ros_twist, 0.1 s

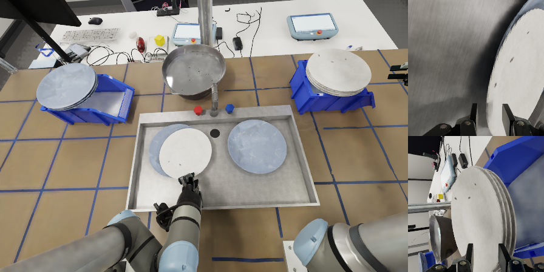R 645 -651 229, 49 71 -51, -27 -43 -86, 32. L 330 62 71, 69 -1 -72, 67 38 63, 30. Camera 227 -10 687, 41 4 -91, -2 -100 -6

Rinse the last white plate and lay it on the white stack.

right_twist: {linear: {x: 0.000, y: 0.000, z: 0.000}, angular: {x: 0.00, y: 0.00, z: 0.00}}
right_gripper: {position: 0.031}
left_twist: {linear: {x: 0.037, y: 0.002, z: -0.035}, angular: {x: 0.00, y: 0.00, z: 0.00}}
left_gripper: {position: 0.031}
